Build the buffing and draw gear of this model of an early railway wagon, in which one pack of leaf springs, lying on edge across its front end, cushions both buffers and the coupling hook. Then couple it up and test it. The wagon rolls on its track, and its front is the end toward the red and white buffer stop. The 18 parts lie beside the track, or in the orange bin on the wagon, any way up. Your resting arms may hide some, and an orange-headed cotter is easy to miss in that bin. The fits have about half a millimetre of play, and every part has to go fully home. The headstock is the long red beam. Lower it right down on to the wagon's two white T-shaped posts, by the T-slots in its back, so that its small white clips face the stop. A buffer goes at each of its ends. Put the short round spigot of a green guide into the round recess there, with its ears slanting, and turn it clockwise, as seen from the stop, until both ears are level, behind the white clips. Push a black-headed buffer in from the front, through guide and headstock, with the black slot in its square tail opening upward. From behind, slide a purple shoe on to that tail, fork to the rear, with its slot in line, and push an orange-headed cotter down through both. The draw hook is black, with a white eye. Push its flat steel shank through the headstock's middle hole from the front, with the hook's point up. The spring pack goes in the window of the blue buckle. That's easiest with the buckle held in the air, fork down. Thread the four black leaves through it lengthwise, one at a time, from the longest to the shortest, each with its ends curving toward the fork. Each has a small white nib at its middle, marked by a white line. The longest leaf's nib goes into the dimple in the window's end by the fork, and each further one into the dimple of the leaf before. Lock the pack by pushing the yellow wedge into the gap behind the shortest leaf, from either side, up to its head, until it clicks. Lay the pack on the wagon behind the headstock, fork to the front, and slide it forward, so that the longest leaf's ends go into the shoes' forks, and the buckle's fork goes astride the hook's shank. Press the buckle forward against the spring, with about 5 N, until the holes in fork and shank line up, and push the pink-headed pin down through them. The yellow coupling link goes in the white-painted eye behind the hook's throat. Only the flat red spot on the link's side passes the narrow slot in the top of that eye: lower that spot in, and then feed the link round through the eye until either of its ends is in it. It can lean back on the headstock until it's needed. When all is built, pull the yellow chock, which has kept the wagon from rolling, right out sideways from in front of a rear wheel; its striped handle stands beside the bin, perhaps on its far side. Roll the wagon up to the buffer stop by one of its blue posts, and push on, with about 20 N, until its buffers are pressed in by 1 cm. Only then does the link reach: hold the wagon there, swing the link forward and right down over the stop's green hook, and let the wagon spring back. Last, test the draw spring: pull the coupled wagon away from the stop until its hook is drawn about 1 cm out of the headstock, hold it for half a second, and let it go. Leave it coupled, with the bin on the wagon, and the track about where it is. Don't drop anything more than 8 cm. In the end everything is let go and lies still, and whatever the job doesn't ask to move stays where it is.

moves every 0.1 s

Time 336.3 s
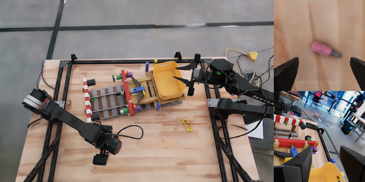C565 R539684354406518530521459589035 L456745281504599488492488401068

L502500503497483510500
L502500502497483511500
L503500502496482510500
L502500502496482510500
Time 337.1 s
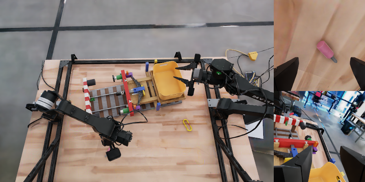C565 R539684354406518530521459589035 L458745283485596477543486411068

L503500502497482510500
L502499502496483510500
L502499502496483510500
L503500502497482510500
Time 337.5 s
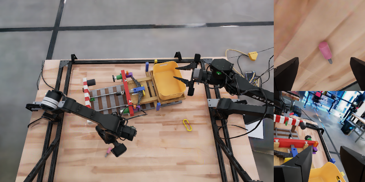C565 R539684354406518530521459589035 L459745284479593469565490425068

L503500502497482510500
L503500502497482510500
L503499502497483510500
L503499502497483510500
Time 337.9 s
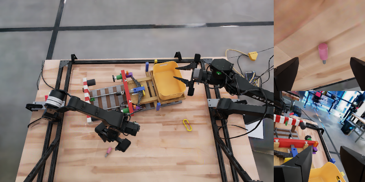C565 R539684354406518530521459589035 L460745285475588460582497443068

L502500501498489506500
L501500500499496502500
L500500500
hold
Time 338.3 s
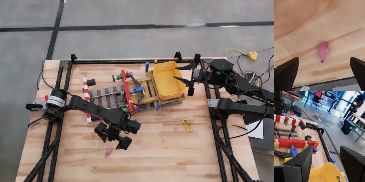C565 R539684354406518530521459589035 L460745285475587457586500449068

hold
hold
hold
L499502498500500500482
L499504496501500500482
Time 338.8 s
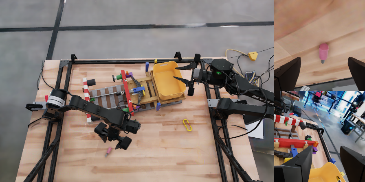C565 R539684354406518530521459589035 L460746285475587458586500449057

L499506496501500500470
L499505495501501499480
L498509495501501499488
L497512494
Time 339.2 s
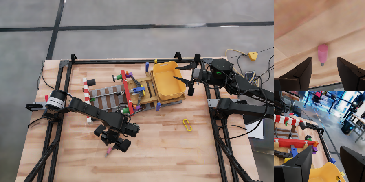C565 R539684354406518530521459589035 L459748283475588459585500448032

L496513494
L497512494
L497510495
L498508496
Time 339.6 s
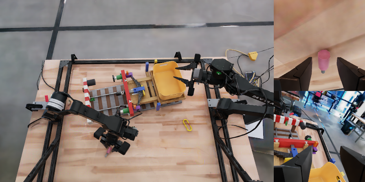C565 R539684354406518530521459589035 L458753281475588459585500448032

L499504498
L500502499
hold
hold
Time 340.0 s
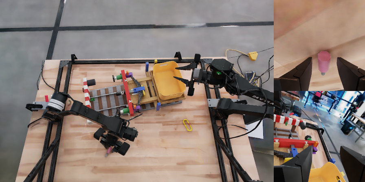C565 R539684354406518530521459589035 L458754281475588459585500448032

L500500500500500500469
L500500500500500500469
L500500500500500500481
L500500500500500500487
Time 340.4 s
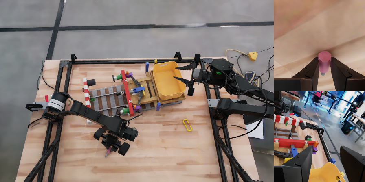C565 R539684354406518530521459589035 L458754281475588459585500448014

L500500500500500500487
L500500500500500500487
L500497500
L500494500
L500489500
L500487500
L500489500
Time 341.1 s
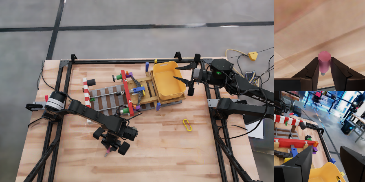C565 R539684354406518530521459589035 L458750281475588459585500448015

L500488500
L500486500
L500484500
L500488500
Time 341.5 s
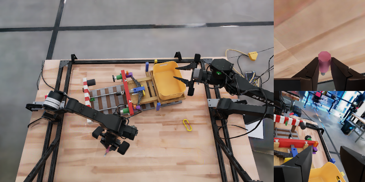C565 R539684354406518530521459589035 L458745281475588459585500448015

L500494500
hold
hold
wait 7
L506497504500500496490
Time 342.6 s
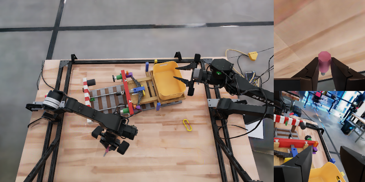C565 R539684354406518530521459589035 L458744281475588459586500448015

L524487516498501485490
L545473534497503471490
L560457553500505458490
L563442569506505451490
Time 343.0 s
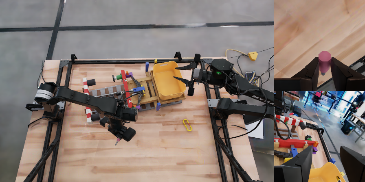C565 R539684354406518530521459589035 L476731296513590458575463445015

L557431580514503449490
L544424586519500451490
L529425581522498458490
L515438566521497469490
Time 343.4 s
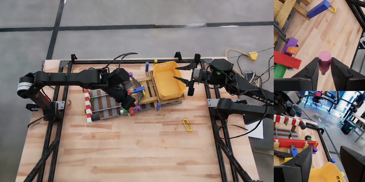C565 R539684354406518530521459589035 L492703328565573478543441431015

L505460541514498481490
L501484517506499492490
L500497503
hold
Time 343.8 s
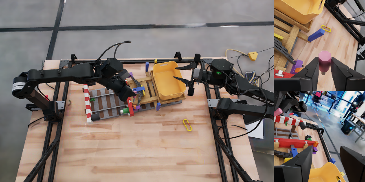C565 R539684354406518530521459589035 L493696335574566485536443427015

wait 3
L501502502501500500490
L502506507506501498490
L504513514512503496490
L506519520517504493490
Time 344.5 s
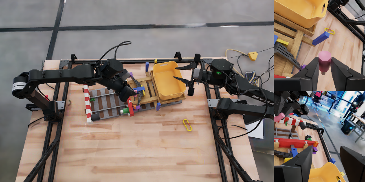C565 R539684354406518530521459589035 L494699339576564490532449420015

L505522525521504492490
L502525527524504493490
L499524527525503493490
L496523527525503494490
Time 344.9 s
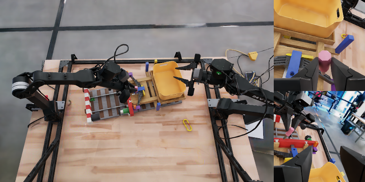C565 R539684354406518530521459589035 L495709349582557505523475406015

L493520524523502495490
L492516520521501497490
L493512515516501498490
L495507509510501499490
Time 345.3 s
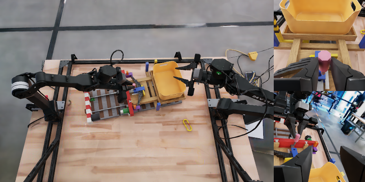C565 R539684354406518530521459589035 L492715356584551517520499402015

L497503504504500499490
hold
hold
hold
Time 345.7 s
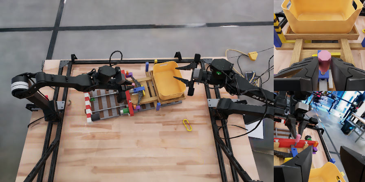C565 R539684354406518530521459589035 L491716357585550518520501402015

hold
R499500500
R495502501498500497500
R491502503497500493500
R487505505495500489500
R483508507494499487500
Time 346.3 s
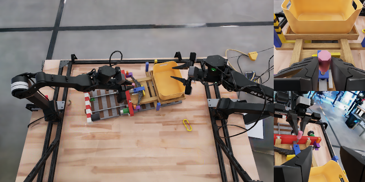C565 R535685356409529529516462591035 L491716357585550518520501402015

R479512507493499484500
R477515508493499481500
R475519507492499479500
R475522508492499478500
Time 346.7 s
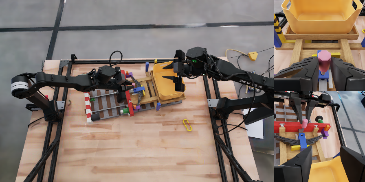C565 R526692359420555522505469595035 L491716357585550518520501402015

R474526506492498477500
R475529505492497476500
R477532503493497475500
R479535502493497475500
